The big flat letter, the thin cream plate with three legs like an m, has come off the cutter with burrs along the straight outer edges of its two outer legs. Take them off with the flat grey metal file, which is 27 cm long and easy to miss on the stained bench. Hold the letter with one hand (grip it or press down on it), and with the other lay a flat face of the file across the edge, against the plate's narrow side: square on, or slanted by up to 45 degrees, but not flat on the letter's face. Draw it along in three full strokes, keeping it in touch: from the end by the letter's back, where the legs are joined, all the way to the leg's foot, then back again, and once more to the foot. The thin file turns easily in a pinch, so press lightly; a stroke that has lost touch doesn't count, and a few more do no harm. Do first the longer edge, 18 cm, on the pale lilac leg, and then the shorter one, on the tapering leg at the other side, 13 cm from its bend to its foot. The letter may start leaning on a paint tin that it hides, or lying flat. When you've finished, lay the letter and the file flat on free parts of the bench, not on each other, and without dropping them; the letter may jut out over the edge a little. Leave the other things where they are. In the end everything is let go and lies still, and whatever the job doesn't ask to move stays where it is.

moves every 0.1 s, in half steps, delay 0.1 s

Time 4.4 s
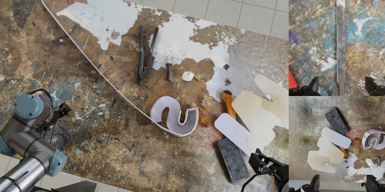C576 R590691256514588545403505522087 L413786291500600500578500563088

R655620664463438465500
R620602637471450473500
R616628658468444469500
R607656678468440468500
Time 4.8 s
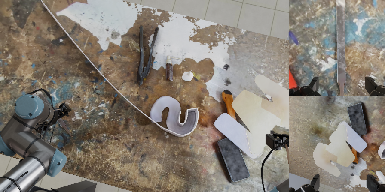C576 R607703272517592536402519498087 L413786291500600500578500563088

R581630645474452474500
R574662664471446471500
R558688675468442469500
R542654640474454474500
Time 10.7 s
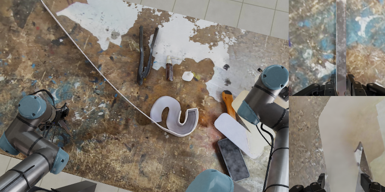C576 R624770326531593519433536435070 L413793292500600500577500564028

hold
hold
hold
L500502500
hold
hold
hold
hold
hold
hold
L500502500
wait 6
L500502500
hold
hold
hold
L500500500
hold
hold
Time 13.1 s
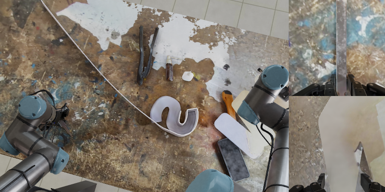C576 R624770326531593519433536435070 L413793292500600500577500564028

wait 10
L500498500
hold
hold
hold
hold
R500500500500500500460 L500498500500500500473
R500500500500500500460 L501498502500502500473
R500500500500500500460 L501498502500502500473
hold
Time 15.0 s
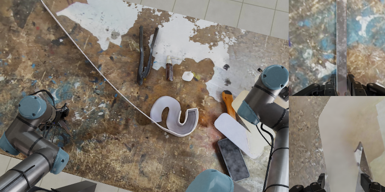C576 R624770326531593519433536435061 L413793292500600500577500563020

R500500500500500500460 L501500502500500500481
R500500500500500500460 L500500500500500500481
R494488500500500500460 L500476500500500500481
R487474499500500500460 L500452500
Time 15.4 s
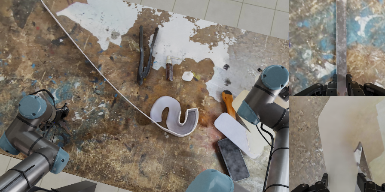C576 R624770326531593519433536435058 L413793292500600500578500563020

R464452498498504507490 L504412499505514496490
R443434497496510516490 L506380500511530495490
R420418498493516527490 L512354499514544492490
R401410497489522536490 L516338498518552491490
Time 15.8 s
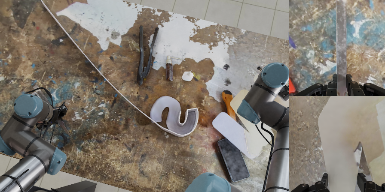C576 R621766326529594518431533436058 L413784292501600502581498559020

R389406496487526543490 L522332496520558490490
R382404494485530548490 L526330495520560490490
R377404493483530551490 L529332494520562490490
R375406492483532551490 L531334493520562490490
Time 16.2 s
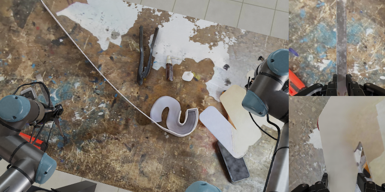C576 R607754325511599509419515443058 L416762292507599510593490535020

R373406492483532551490 L535338492520562490490
R371406493483532551490 L537340492522562490490
R371406493484532552490 L541342492521562488490
R370408495484532552490 L543342492521562488490
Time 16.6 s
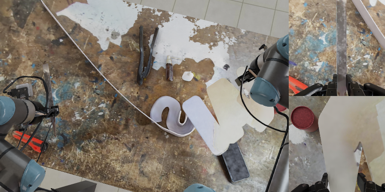C576 R593745324493600503412495453058 L419744292513598515598485513020

R370408495484532552490 L545344491520562488490
R370410495484532552490 L547346491520562490490
R370414495484532552490 L549348490520562490490
R370414495484532552490 L552350492522564490490
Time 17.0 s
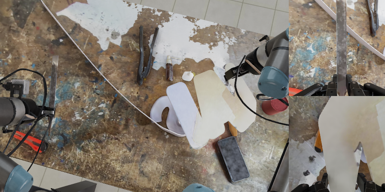C576 R576732323469595498410470468058 L425723291524595519596480482020

R370414495483530551490 L554352491522564490490
R370414497483530551490 L556352490522564490490
R370414497484530552490 L556354490522562490490
R370414497484532552490 L557354490520562490490
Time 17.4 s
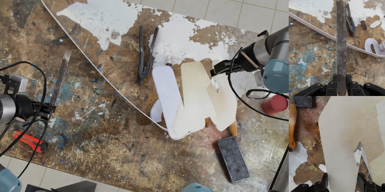C576 R562723323452587497415452480058 L431707290532593520589479459020

R370414497484532552490 L559356489520562490490
R370410497484532552490 L559356489520562488490
R375412498483530551490 L559362489520562488490
R377416498485530548490 L559366489520562488490
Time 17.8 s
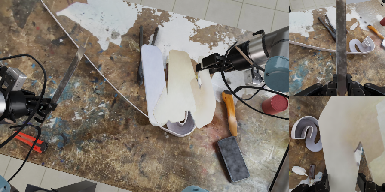C576 R546713322433575499426433495058 L438690289541590518574480436020

R395428496485526542490 L552386492522562490490
R412440498487522535490 L543404492522562490490
R439458499493514525490 L530436496516548491490
R462474498496510516490 L520460496511532495490
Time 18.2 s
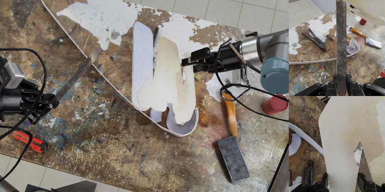C576 R533704322421561503439421507058 L444675288549586514554483417020

R479484500498504509490 L512478499505518496490
R487492499 L506490498502508499490
R494494500 L504496499
R496496499
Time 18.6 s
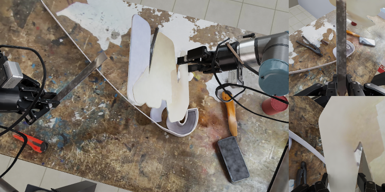C576 R530702322418557505443418510058 L446672288552585512544485412020

hold
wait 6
L502498501502504499490
L508492500506516498490
L520484498509532495490
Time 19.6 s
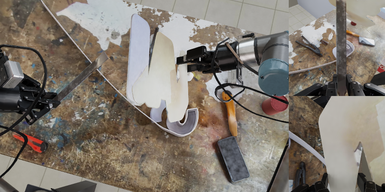C576 R530702322418557504443418510058 L446672288552585511543486411020

L532472495515548494490
L542464494518562491490
L546458495521570488490
L548456495523570487490
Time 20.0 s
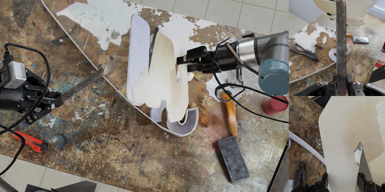C576 R530702322418557504443418510058 L450669287555583506527489404020

L543458496521564486490
L534466496518550489490
L522476498512532492490
L513486501507520494490
